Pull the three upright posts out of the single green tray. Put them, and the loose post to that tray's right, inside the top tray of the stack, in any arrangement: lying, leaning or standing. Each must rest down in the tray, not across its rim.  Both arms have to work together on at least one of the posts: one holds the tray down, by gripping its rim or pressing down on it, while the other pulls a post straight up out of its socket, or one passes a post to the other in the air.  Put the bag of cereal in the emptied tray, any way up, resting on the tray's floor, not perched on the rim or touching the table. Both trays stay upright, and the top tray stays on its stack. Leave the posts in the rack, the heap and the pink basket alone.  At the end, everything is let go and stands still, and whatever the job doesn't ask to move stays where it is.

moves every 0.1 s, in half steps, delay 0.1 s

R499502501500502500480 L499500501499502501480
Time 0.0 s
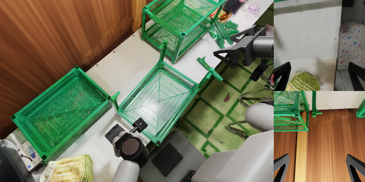C566 R571611340447564556427498432089e661626301 L488681269499600499569501428089e485594194

R497502503497504500479 L503500503499504501480
R489512515492512500488 L502498510500510508489
R481520526487520499500 L501498514499518516500
R473532535480526498500e485492535 L498496523497526521500e499478537
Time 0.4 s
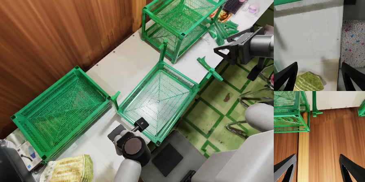C566 R568612342450566556422494437067e660624303 L489681271493600500564504423068e485593197

R471536541479530497500e482486540 L496492531498530526500e499472545
R468526541480532498500 L489484542503532530500
R471522544482532499500 L492482547504534528500
R469536545477532498500 L496490537500532527500
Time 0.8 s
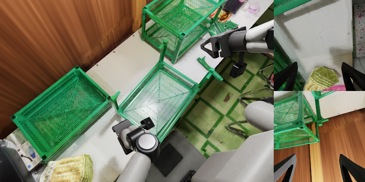C566 R562620350463576553411487457067e657620311 L487680278475597503545514412068e484590204

R471532547477534498500 L500494530497532527500
R469534545479534497500 L496490534498532528500
R469534545479532497500 L496490534498532528500
R469534545477532498500 L496492534497532527500e509474549
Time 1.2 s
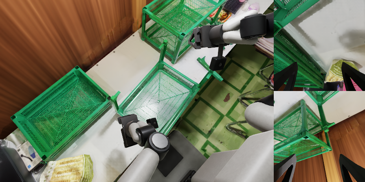C566 R556627358476585547403482482067e651613319 L487679284458590509521519404068e485587213

R469534545477534498500 L497492533497532527500e511472550
R469534545479534497500 L495488538501532528500
R468534544477532495500 L496488540501534528500
R466534543476532497500 L497490536498532528500
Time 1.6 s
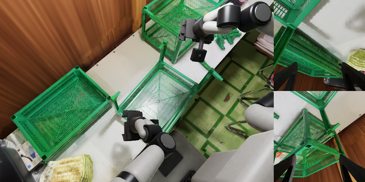C566 R550634368487592537402483508067e643604326 L487678290445582518497519402068e487584222

R465534541476532500500e448434533 L494490536498532528500
R465536541476532500500e443428529 L496490537500532527500
R462518541480532501500 L494490533498532528500
R454506544483530504500 L499490534498534528500
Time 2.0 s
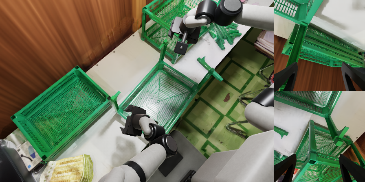C566 R544643375497598520406490534067e631594332 L486677297436570530472516405068e489582230

R461524546479532500500 L497490536498532528500e510496528
R466542540477532498500e416464515 L497490536500532527500e507502522
R465544538477532498500e413472512 L496496529497530527500
R472542531486524498500 L491504524495528526500
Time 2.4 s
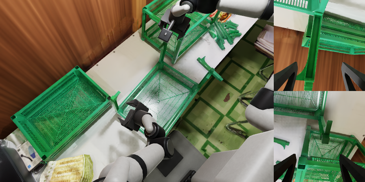C566 R538651383501600504417499556067e617588335 L486675304432558546449509414068e491581236

R473540527492518500500 L487500535497526524500
R486558509494508500500 L477510534498518514500e488524495
R496562504e476506505 L473518527499510507500e479534481
R501554501e483498501 L465524511497500503500
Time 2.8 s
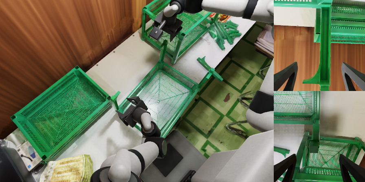C566 R535659387501600501422500562067e608588337 L483674313433549556437503422068e491583238

R497526497 L479522497
R487508496 L487518502e487524485
R490514499 L486516509e484528479
R491520498 L477518501
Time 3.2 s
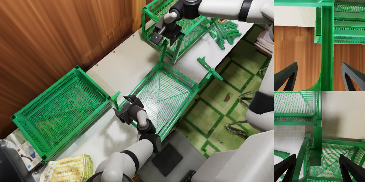C566 R535664388501600501422500563067e606589337 L481677316433549556437502423068e489587236

R494520497e486494501 L477518493
R497516500e487490499 L486516498
R499510501 L489512500e491520486
R493506499 L490512502e489522482
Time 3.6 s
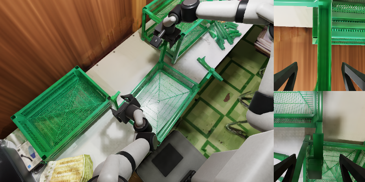C566 R536669388502600500422501563067e605589337 L478679316433550555437501422068e488591235

R491508498 L487514496
R494510497 L487516493
R494506497 L491510495
R496504499e491492498 L496506496
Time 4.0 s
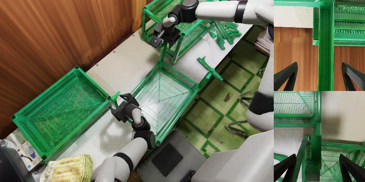C566 R535669387502600501422501562067e604588337 L476681317432550554438501422068e486593233

R496502499e491492498 L498504496e497508492
R497502497 L497506494e497508492
R493496499 L495506490
R494496500 L498508493
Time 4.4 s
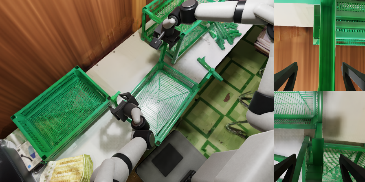C566 R536671387502600500422501562067e603588337 L476680317432549555438501422068e486594233

R494496500 L500504494
R496498499 L498502496
R497498500
hold
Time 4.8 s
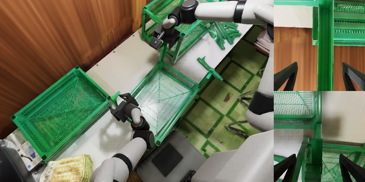C566 R535671387501600501422501562067e603588337 L475681317432550554438501422068e486594233

hold
hold
R500498497499500501460 L500502497500500500460
R501498496500500500460 L500502494500500500460
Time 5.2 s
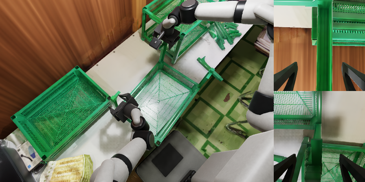C566 R535670387501600500421501562045e604588337 L475681317432550554438500422044e486594232

R501498496500500500460 L500502492500500500460
R503500494500502500465 L500500492501500501467
R504500498500502500480 L501498496503502500480e495508485
R503500500499502499481 L501498499501500499481e495510485
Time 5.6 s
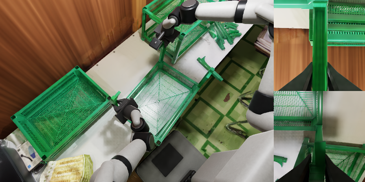C566 R535670386501600500421500562020e604587337 L475681315432549555437500422020e486594231

R503496500499502499481 L500498497500500500481
R503492500 L500496500
R501476501 L500482503
R501462501 L500470503
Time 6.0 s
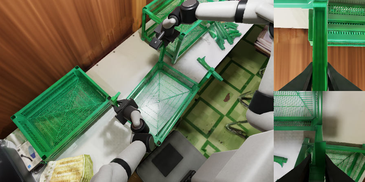C566 R535669386500600500421500562020e604586337 L476681314433550554438500422020e485593229

R500450500 L499446504503498500490
R497448494499500501490 L493426505506494497490
R495460487493502505490 L492414506510488493490e504458463
R492474485492502506490 L489414506512482490490
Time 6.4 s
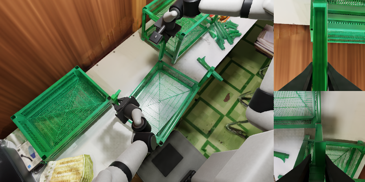C566 R533659385498600499422499562020e606583336 L476669315433551553440505420020e486588225

R497488486493502505490 L490442499508486491490
R495492485492502503490 L485464502512482487490
R491492478489502506490 L479472505518474481490
R486488477488502508490 L474486511520470478490
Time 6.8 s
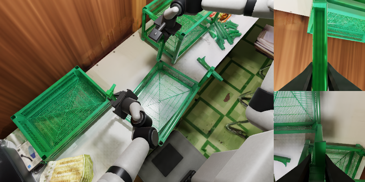C566 R531656382493600494422499563020e607583336 L473660315431553548453517413020e485586221

R488490478486502509490 L473506508519472477490
R488492478488502508490 L473522505517470475490
R488488481489502509490 L469518507517470475490
R489490479489504509490 L469514510519470477490
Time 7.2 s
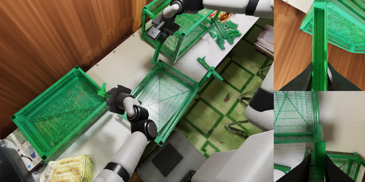C566 R527653377486598486423498563020e608583336 L468662316431560541476534409020e484591222

R489492479486504509490 L472514513520472478490
R488494478486502509490 L474518511519472477490
R491496478488502508490e500496500 L475518512520472475490
R491492481488502508490e501494499 L474514514520470478490
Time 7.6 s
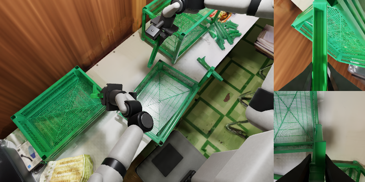C566 R524651372479595478424498564020e609584336 L462664319434566535501548412020e482599223

R488490481488502508490 L472516513520470478490
R484490479489502509490 L474518511519472477490
R484490479489502509490 L472518513519472477490
R486490479489502509490 L472518510519470477490
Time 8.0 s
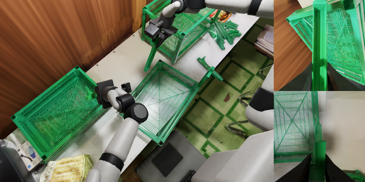C566 R520648368473592471424499565020e610584336 L457667321438572531526556422020e481607225

R489494479488502510490 L474518511520470478490
R488496478488504510490 L475518512520470478490
R486500474488502510490e506500500 L474518511519470477490
R489504471486502509490e503498500 L475518512519472477490
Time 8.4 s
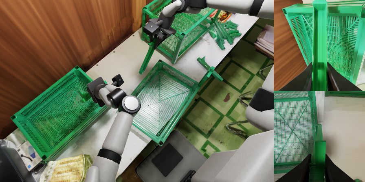C566 R517646363465587464425498566020e611585336 L451669323445578529551559437020e481615227

R492506473486502509490 L474516511519472477490
R490502475488502510490 L475520510519470477490
R490502475488502510490 L475520510519470477490
R489504471486502509490 L476520511519470477490
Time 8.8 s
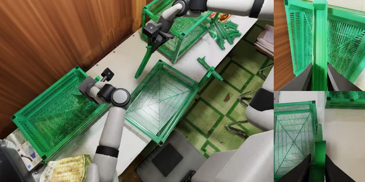C566 R515645358459581458426498568020e612586336 L446672325452583529571556457020e483623230

R489504471485502511490 L476518511519470477490
R489504471486502512490 L475518512519470477490
R490504472488502510490e503498500 L478520512517470475490
R489504471486502509490e500494500 L478520512517470475490
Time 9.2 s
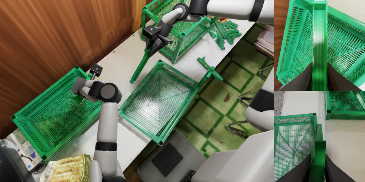C566 R511645352451572451427498569020e614588336 L440674327460586531586547480020e486631234

R489504474486502509490 L478518512519470477490
R487500472488500510490 L478518512517470478490
R489502471488500510490 L479520511517470475490
R490508472486502509490 L488526510517470475490
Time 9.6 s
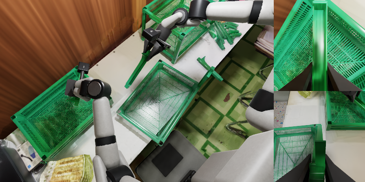C566 R508645346446564445428499570020e614588336 L434677329468588536595531507020e490637241

R490506472485502511490e499498501 L492530509519470477490
R487502472488502510490e494492500 L502544507517470475490
R488504475489502506490 L507552504516470474490
R482500475492500506490 L511554502516472474490
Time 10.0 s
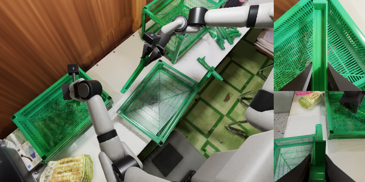C566 R506644342440555441429499571020e614589337 L432684330475587541595514529020e496642247

R480502474493500505490 L511552502517474475490
R482510475494500503490e480490501 L509556502512480484490
R485510478494500503490e479486500 L509556502507488490490
R491510483 L509546505504494493490
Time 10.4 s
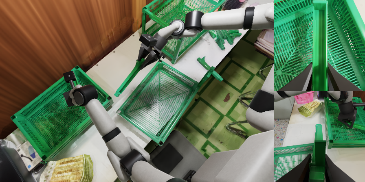C566 R502645337439550439429500571020e612588337 L433695330479587545591501541020e501647251

R491502489497500500490 L504534504501496496490
R493502490 L500526500
R495506493497500500490 L501522501
R496504496e487488499 L500520500
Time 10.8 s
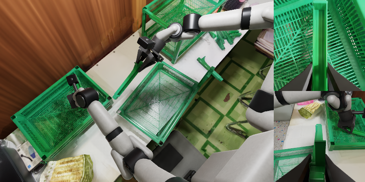C566 R501645336438550439430500571020e610587337 L434699331479587545591500541020e503648252

R496502496e486484498 L499518499
R498506496500500500490 L499514499
R497502494 L500514500
R500504494 L500514497
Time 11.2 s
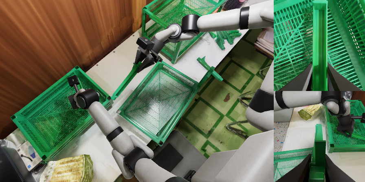C566 R500644335437548439430499571020e608586337 L433701331479587545591500541020e503648252

R498506493497500500490 L500516497
R500508494 L500512497
R501506499e491492498 L499506499
R503506500e493490499
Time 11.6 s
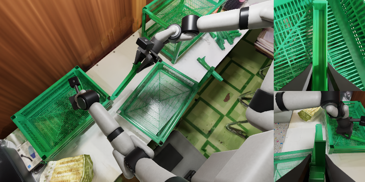C566 R499644334437547438430499571020e608586337 L434704330480587545591500541020e503648252

R503508500
hold
R501506501
R501504501
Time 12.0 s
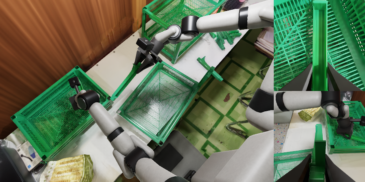C566 R499645334437547438430500571020e607585336 L434704330480587545591500542020e504648252

hold
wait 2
L500500500500500500529
L500500500501500499529
L501498499500500500525
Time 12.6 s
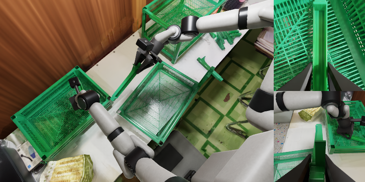C566 R499645334438547438430500571020e607585336 L434704330479587545591500542042e504648252

L503496497500500500506
L507474490
L512458481
L514440470501502499500
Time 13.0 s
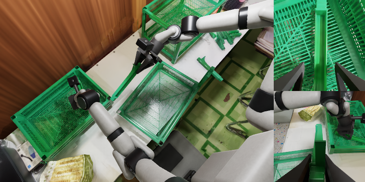C566 R499645334437547438430500571020e607585336 L434698329478586545590501543047e503649249

L518430462501504499500
L525434464504514498500
L531444469506524497500
L535460467507532495500
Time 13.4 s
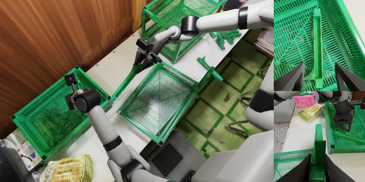C566 R499645334437547438430500571020e607585336 L438683324483584551594499534047e499651239

L537466469510536495500
L537466471511538497500
L540466474511538497500
L540462474511538497500
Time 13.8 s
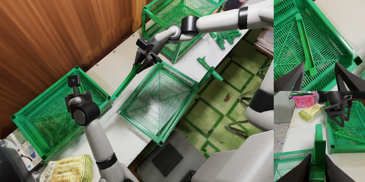C566 R499645334437547438430500571020e607585336 L446675320499580560600495508047e494650225

L537462474511538497500
L540462474511540497500
L541464476510540495500
L541464476510540495500
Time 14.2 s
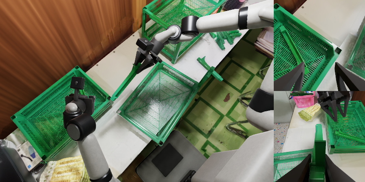C566 R499645334437547438430500571020e607585336 L453666316517574565598495480047e491649216

L543462477513540495500
L543460477513538495500
L544462475511538497500e486472460
L546464477511540497500e481466461
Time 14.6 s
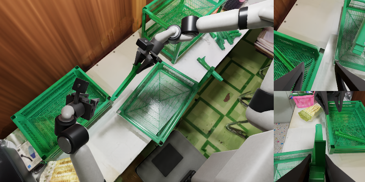C566 R499645334437547438430500571020e607585336 L461657312538567564588495454047e490646210

L537464477510538498500
L543480488510534498500
L552500499508530497500e492482485
L554516512506520497500e492482488
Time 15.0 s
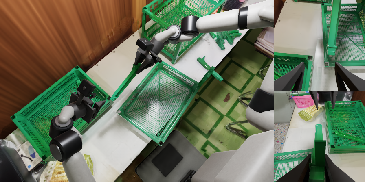C566 R499645334437547438430500571020e607585336 L470651310552561559575500434047e488643206

L540530515501512499500
L529522516503508500500
L519512509
L515512511e493486496
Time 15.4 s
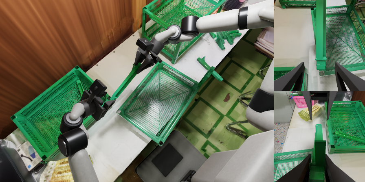C566 R499645334437547438430500571020e607585336 L476656313557560556570500429047e488642205

L513514512e491482498
L516514509
L509506508
L507506510
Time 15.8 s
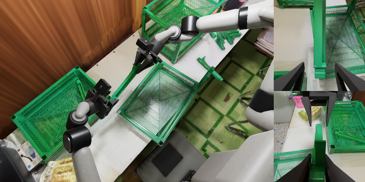C566 R499645334437547438430500571020e607585336 L478659315557560557571500429047e487641205

L512508508
L507508507
L506508505e496490502
L507508507e496490502
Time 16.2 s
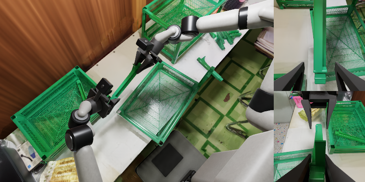C566 R499645334437547438430500571020e607585336 L480661317557560557571500429047e487641205

L506504503
hold
hold
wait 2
L501498501500502500460
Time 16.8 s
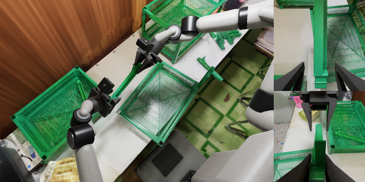C566 R499645334437547438430500571020e607585336 L481661317556560557571500429047e487641206

L503500500500502500460
L501500499499500499467
L501500499499500499481
L500500500500500500481
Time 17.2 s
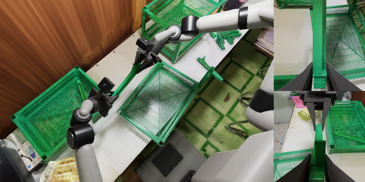C566 R499645335437547438430500571020e607585336 L481661317557560556570500429020e487640206

L500500500500500500482
R500500500500500500540
R500500500500500500540 L500500500
R501498501500500500540
R503498503500500500520
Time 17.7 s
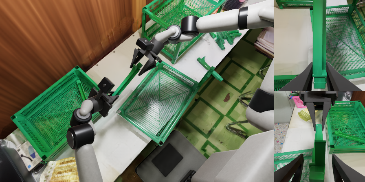C566 R499645335437547438430500571058e608585336 L481661317557560556570500429020e487640206

R516484515500500500506 L496500499
R528472529 L491500498
R543462539503498497500 L477500493497494500490
R553464540505494491500 L464502489494490500490
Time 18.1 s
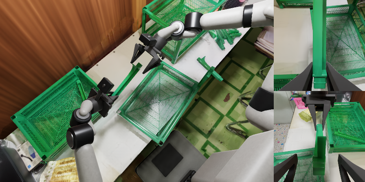C566 R504640338438547437429501571063e611583336 L480661317556560556571500430020e487640205

R562478536511488485500 L445504483493484502490
R566492528516482479500 L437510477490480502490
R569502525519478477500 L435518473489474503490
R569506522520476475500 L435526473487470502490
